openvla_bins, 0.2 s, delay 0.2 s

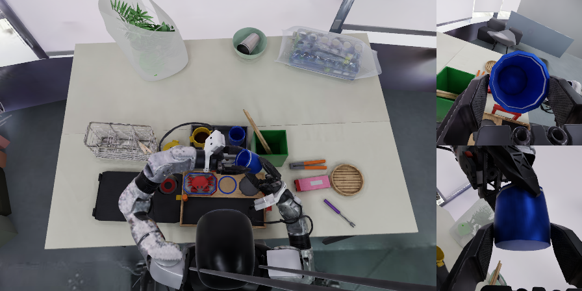R 94 49 901, -62 -75 -24, 66 -34 -67, 55. L 70 39 882, 99 4 16, 8 74 -67, 58. Camera 1103, 0 -37 -93

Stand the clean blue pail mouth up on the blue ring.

128 128 127 128 129 128 212 128 128 128 128 128 129 51
